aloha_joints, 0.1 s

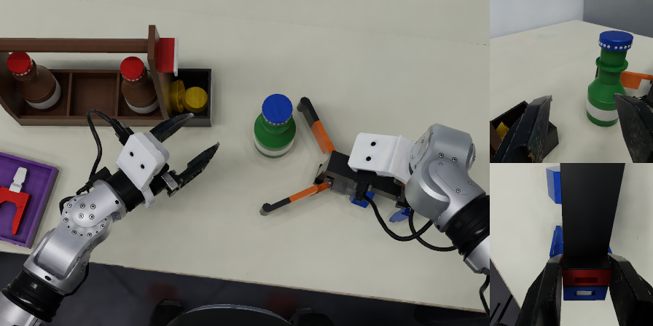R joints -84 -62 80 2 20 53 69, 295 -189 83, -3 1 -100, 97 -23 -4, 30. L joints -16 49 -18 -14 -42 7 -17, 330 89 121, 73 -66 -15, -67 -74 0, 47. Camera 80 3 967, 25 3 -97, 11 -99 0
[-0.279, 0.852, -0.315, -0.239, -0.732, 0.120, -0.299, 0.57, -1.472, -1.075, 1.401, 0.037, 0.350, 0.924, 1.204, 0.36]

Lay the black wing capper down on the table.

[-0.418, 0.743, -0.467, -0.145, -0.651, 0.165, -0.329, 0.59, -1.461, -1.069, 1.386, 0.082, 0.354, 0.931, 1.185, 0.00]
